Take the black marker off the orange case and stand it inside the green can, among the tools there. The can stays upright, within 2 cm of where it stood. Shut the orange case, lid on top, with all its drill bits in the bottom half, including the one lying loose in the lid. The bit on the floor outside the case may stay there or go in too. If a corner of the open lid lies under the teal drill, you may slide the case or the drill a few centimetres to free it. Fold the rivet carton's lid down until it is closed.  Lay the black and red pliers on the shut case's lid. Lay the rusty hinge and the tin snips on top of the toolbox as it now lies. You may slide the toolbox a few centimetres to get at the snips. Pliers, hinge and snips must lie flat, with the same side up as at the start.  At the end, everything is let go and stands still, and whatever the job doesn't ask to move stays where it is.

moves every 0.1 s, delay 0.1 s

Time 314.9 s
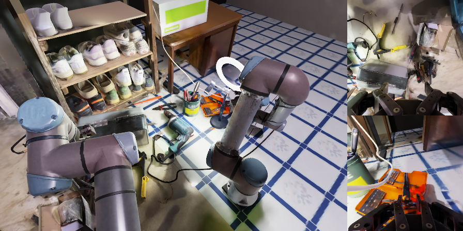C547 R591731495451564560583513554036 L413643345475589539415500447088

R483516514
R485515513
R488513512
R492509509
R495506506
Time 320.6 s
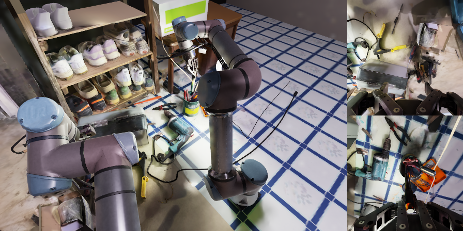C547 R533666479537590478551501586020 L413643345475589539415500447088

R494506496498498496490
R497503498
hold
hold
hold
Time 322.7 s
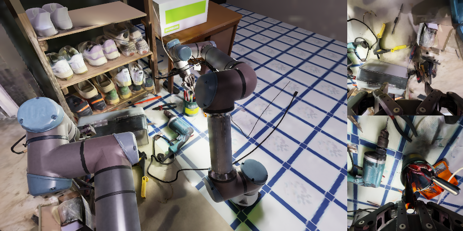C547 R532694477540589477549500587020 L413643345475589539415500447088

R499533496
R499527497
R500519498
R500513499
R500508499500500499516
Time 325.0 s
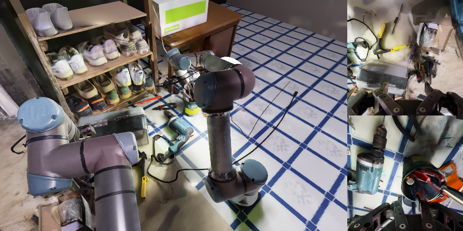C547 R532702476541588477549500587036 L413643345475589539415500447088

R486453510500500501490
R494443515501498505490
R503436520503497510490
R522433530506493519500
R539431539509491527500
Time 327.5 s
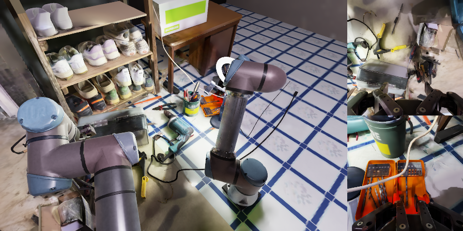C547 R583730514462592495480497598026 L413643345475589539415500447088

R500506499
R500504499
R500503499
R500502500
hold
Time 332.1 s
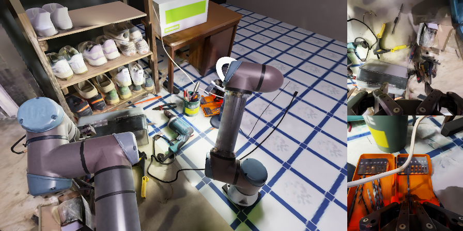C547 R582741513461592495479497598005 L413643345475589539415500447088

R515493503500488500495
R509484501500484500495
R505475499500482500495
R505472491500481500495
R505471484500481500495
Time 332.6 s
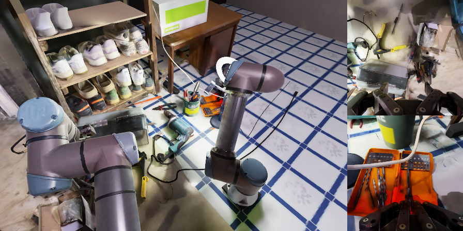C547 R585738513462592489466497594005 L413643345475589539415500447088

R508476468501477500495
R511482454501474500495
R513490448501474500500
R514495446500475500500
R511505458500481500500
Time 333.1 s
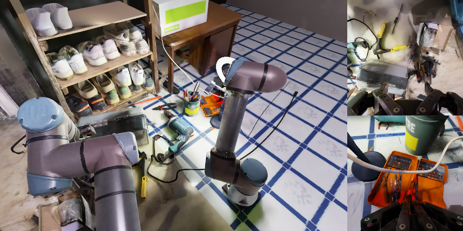C547 R588733502466592481444497583000 L413643345475589539415500447088

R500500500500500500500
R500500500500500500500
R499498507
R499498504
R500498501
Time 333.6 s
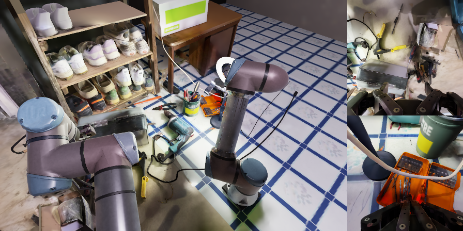C547 R589733498467592479440497580000 L413643345475589539415500447088

R500498501
hold
R501498511502505497520
R501498521504510494520
R502499534506516490520
R503499543508521487520
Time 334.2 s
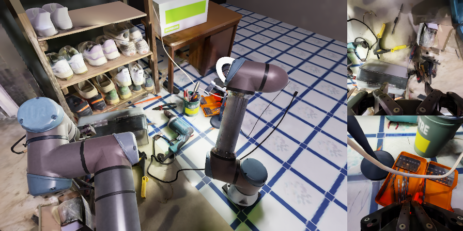C547 R589733501469593482444497583015 L413643345475589539415500447088

R503500541507520488506
R502500538507519489500
R501500527505513493500
R501500517503509495500
R501500509502505497500
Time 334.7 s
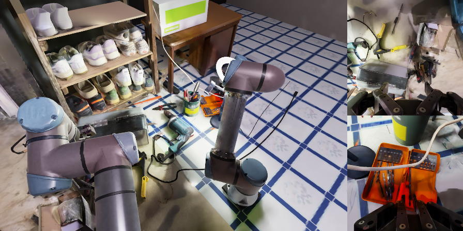C547 R589732512477597494460497592020 L413643345475589539415500447088

R501501504
R501501502
hold
hold
hold
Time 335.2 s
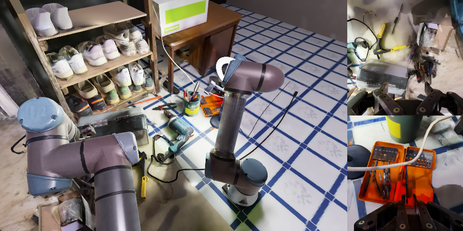C547 R589732514478597495462496592020 L413643345475589539415500447088

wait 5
R497509500499499501500
R495518500
R494523499
R493524500
R494522499
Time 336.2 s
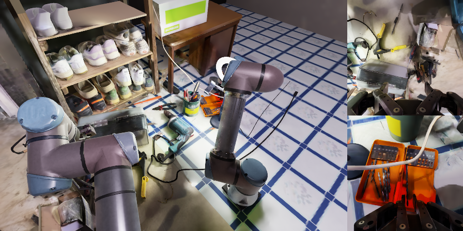C547 R588737513478597494461497592020 L413643345475589539415500447088

R495519499
R497513500
R498508500
R499504500
R499502500
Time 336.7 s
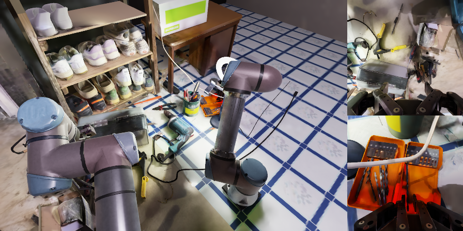C547 R587741513478597494461497592020 L413643345475589539415500447088

R499501500500500500480
R499500501500500500480
R500500501500500500480
hold
R500499501500500500494
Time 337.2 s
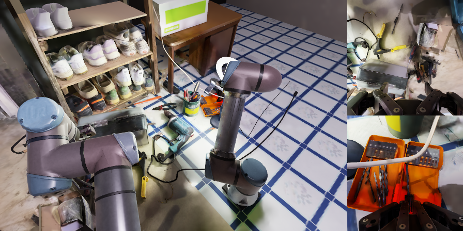C547 R587742513478597494461497592006 L413643345475589539415500447088

R500499501500500500495
R500499500500500500495
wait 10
R500499503502498501495
R500498506504495501495
R499498511507490503495
R499498515508486504495
R499498517509483505495
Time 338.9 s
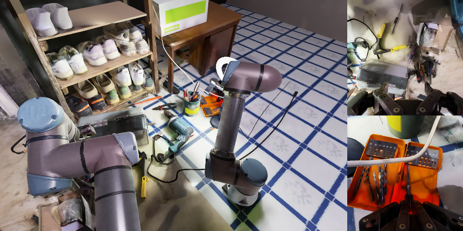C547 R587741514476597496456493590005 L413643345475589539415500447088

R499499519509481505495
R499500518508481505495
R499500518507481505495
R499490512505486503495
R499479507503491502495
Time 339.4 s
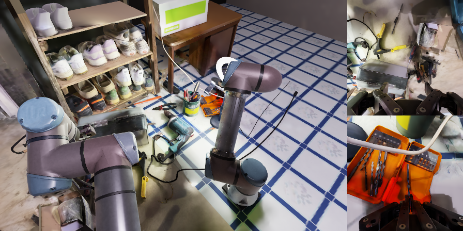C547 R586740520472596499441483579005 L413643345475589539415500447088

R500472498499495499495
R502468490496497497495
R505473475492497495495
R508481460489496494495
R511489447486495492495
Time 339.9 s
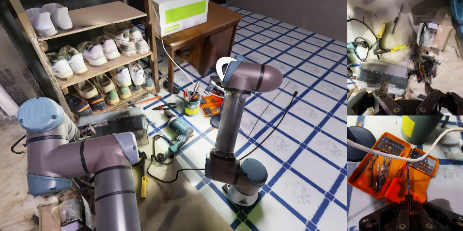C547 R587732517474596495437487576005 L413643345475589539415500447088

R513494436484494491495
R512500439485494492495
R511503444486494493495
R508512459490496495495
R505520472493497496495
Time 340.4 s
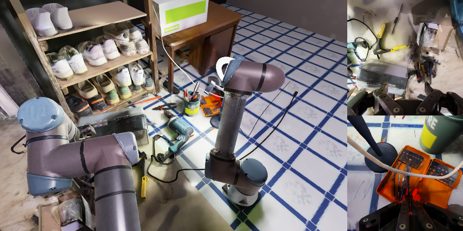C547 R590732500482596479432503573005 L413643345475589539415500447088

R503523484496498498495
R501523491
R501518496
R500513498
R500508499500500500515
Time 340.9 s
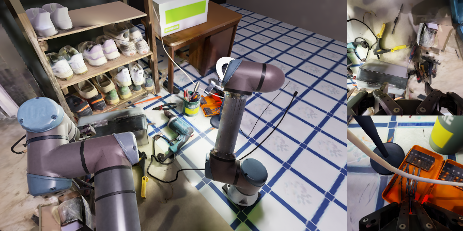C547 R591737496484596476431507572005 L413643345475589539415500447088

R500505499500500500515
R500504499500500500515
R500502499500500500515
hold
hold
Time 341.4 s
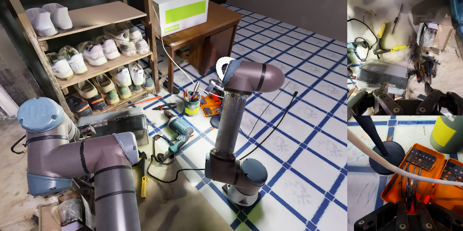C547 R591738495484596476431507572020 L413643345475589539415500447088

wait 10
R502488504
R504477507
R503470515501502500500
R502466521502503501500
R499474535506512505500
R496483547510519509500
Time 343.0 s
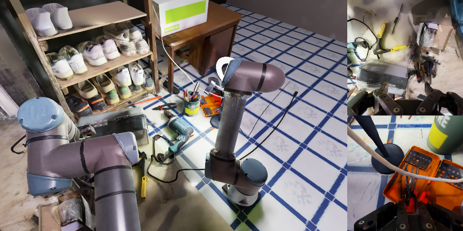C547 R592731499483596478432505573020 L413643345475589539415500447088

R494493562515529514500
R492501574518536519500
R492505574517537521500
R492506571515535522500
R492510556511527519500
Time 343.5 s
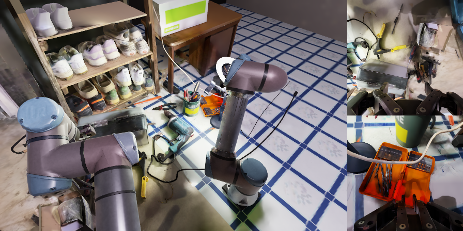C547 R590730519464593502460483590020 L413643345475589539415500447088

R491513543508520515500
R493512528505513510500
R494510516503507506500
R496507508501504503500
R498505503
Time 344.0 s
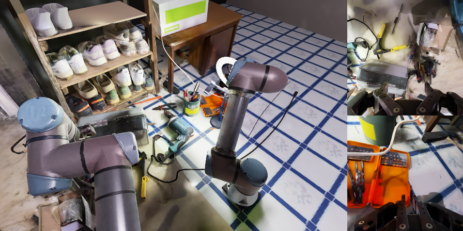C547 R588732529454588515478473594020 L413643345475589539415500447088

R499504501
R499503500
R499503500
hold
hold
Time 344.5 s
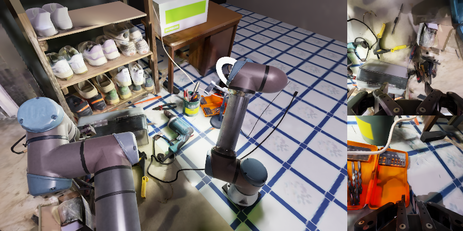C547 R588733530454587515479473594020 L413643345475589539415500447088

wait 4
R496508501
R491516503
R489520504
R488522505
R491517504
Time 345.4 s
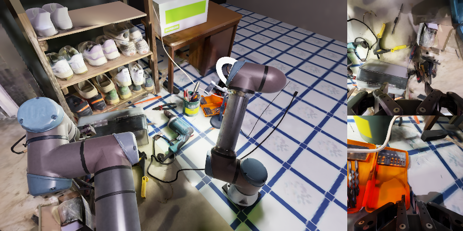C547 R585737530454587515479473594020 L413643345475589539415500447088

R495511502
R497506501500500500480
R499503500500500500480
R500502500500500500480
hold
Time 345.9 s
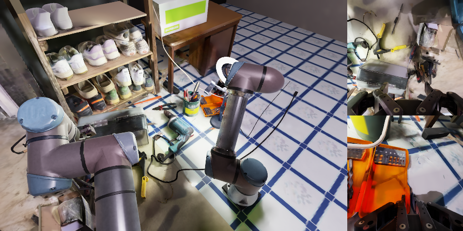C547 R584739531454587515479473594007 L413643345475589539415500447088

R500501500500500500494
R500501500500500500494
R500501500500500500494
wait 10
R500489499
R501477499
R501467496508500502494
R502458495516500503494
R502458493524500505495
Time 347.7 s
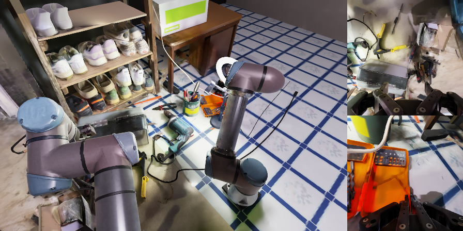C547 R584735530453587517479470593005 L413643345475589539415500447088

R503460491529500506500
R504463488533500507500
R504464486535500507500
R504466483536500507497
R504467480536500507497
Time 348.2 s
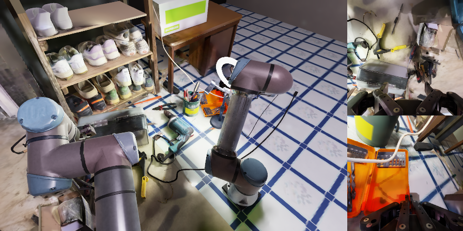C547 R585725527448573543483441579003 L413643345475589539415500447088

R505469478536499506497
R505470477536499506497
R505471476536499506497
R505473475535499505497
R505479477530499505497
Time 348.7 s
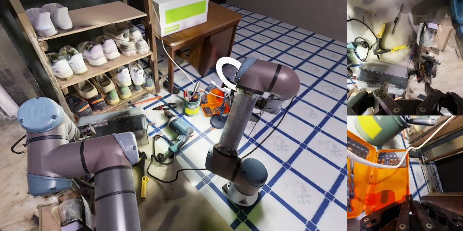C547 R586716521443549566487415552003 L413643345475589539415500447088

R504482479526499504498
R503488485518499502498
R502492490511499501498
R501495494506499500498
R501497497
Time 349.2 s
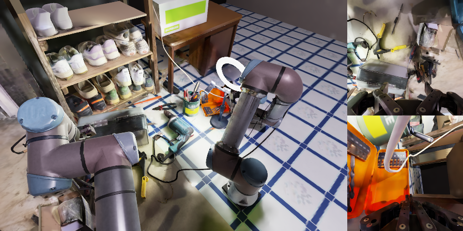C547 R587712517441532574490406533003 L413643345475589539415500447088

R501498498
hold
hold
hold
hold
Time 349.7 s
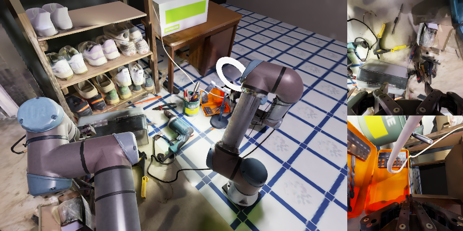C547 R587712516441531574489406531003 L413643345475589539415500447088

hold
hold
R500498500501500499518
R499496500503500498518
R499495499504499497518
R499494498505499497518
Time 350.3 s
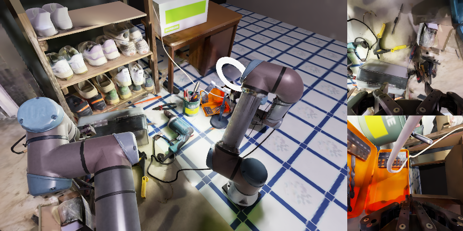C547 R587711516441531575488405530015 L413643345475589539415500447088

R499496498504499498505
R499497499503499498500
hold
hold
R502498491504500501500
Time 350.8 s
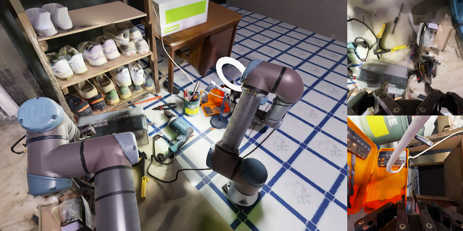C547 R587710516441530575486405527021 L413643345475589539415500447088

R504496481508500502500
R507497469509500503500
R509499460510500503500
R510504455506500502500
R510508453502500501500
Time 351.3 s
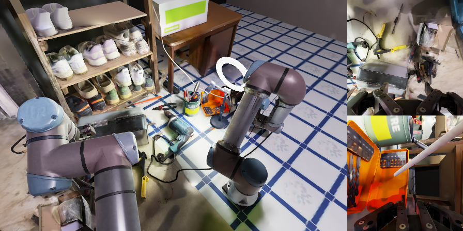C547 R589709508441522577488403519021 L413643345475589539415500447088

R508511459498500500500
R507512466496500499500
R504509477496500499500
R503507485497500499500
R501504492
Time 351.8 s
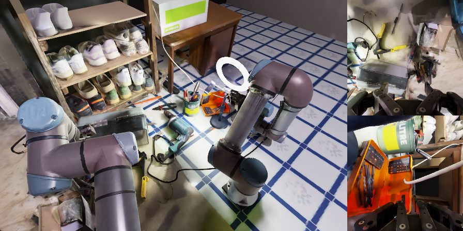C547 R591712498441524577487403520021 L413643345475589539415500447088

R501503496
R500502498
hold
hold
hold
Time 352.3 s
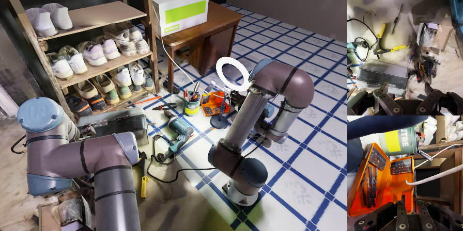C547 R591712497441525577487403521021 L413643345475589539415500447088

hold
hold
R501497500496500500522
R501495499492500500522
R501494499488499500522
R500493499485499500521
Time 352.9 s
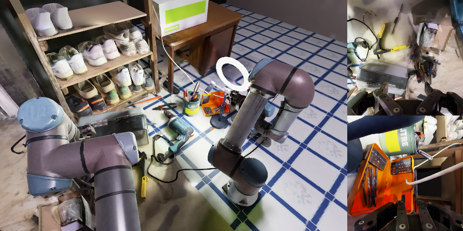C547 R592712497441528576487404525035 L413643345475589539415500447088

R500493502480499499507
R499492506475499499500
R499492510470498498500
R499491512465498498500
R498494515466498497500
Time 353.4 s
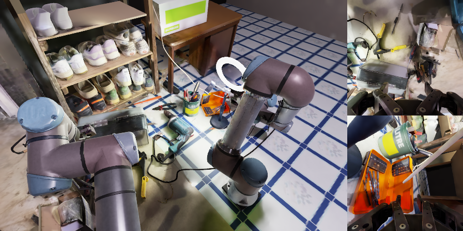C547 R592710499441546566486413548043 L413643345475589539415500447088

R496498516468498497500
R495507519473499497500
R493515523478499497500
R495521518485499497500
R496526513490500498500
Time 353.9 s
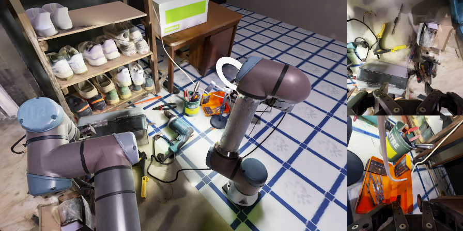C547 R591712504442565548483432571043 L413643345475589539415500447088

R500523497497500499500
R504520483502500501500
R507517470507500502500
R509517461509500503500
R510517459511500503500
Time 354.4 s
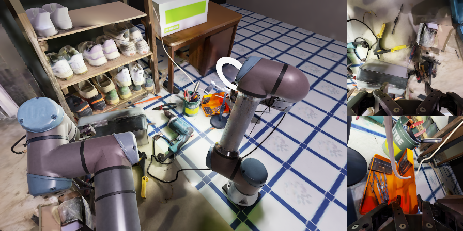C547 R592718501441565548483432571043 L413643345475589539415500447088

R510519458512500503500
R508519463511500502500
R507519468510500502500
R506518474508500502500
R505518479507500502500
